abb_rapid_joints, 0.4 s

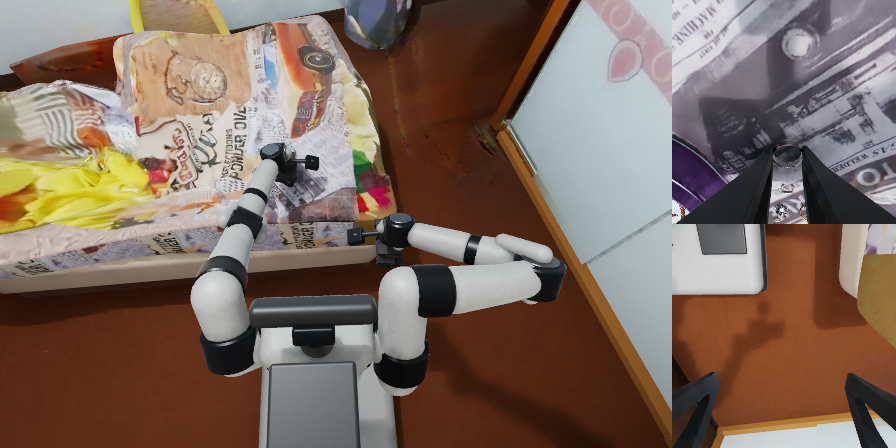R joints -53 73 -74 -142 -6 59 -58, 294 -180 118, -4 0 -100, 100 -2 -4, 89. L joints -46 -4 -20 -36 -55 12 -77, 592 100 22, -3 -11 -99, -100 0 3, 20. Camera -156 -25 1171, 45 -2 -89, -3 -100 0
T_ROB_R: MoveAbsJ [-53.2,73.1,-74.5,-141.8,-5.9,59.1,-58.3], vmax, fine, tool0;
T_ROB_R: g_MoveTo 89.0;
T_ROB_L: MoveAbsJ [-45.6,-4.4,-20.1,-36.0,-55.3,11.6,-76.6], vmax, fine, tool0;
T_ROB_L: g_MoveTo 20.2;

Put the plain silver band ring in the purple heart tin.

T_ROB_R: g_MoveTo 89.6;
T_ROB_L: MoveAbsJ [-50.6,-2.3,-30.9,-33.6,-42.3,13.6,-74.7], vmax, fine, tool0;
T_ROB_L: g_MoveTo 14.6;
